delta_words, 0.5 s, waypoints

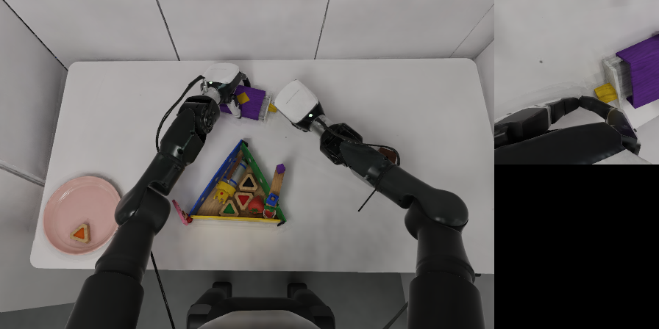R 81 835 426, 0 94 34, -78 -21 58, 0, tips -8 146 163, -6 165 164, -14 119 104, -35 126 109, -55 129 107. L -38 825 459, 32 94 -9, 27 0 96, 75, tips 4 101 177, 3 199 172, 10 120 106, 31 124 110, 49 127 105. Camera 849, -3 95 32, 100 3 0

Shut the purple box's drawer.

R left 24 away 7 tipright 1t500499500i500499500 L right 1 down 1 near 1 tipaway 0 close 45i500500500
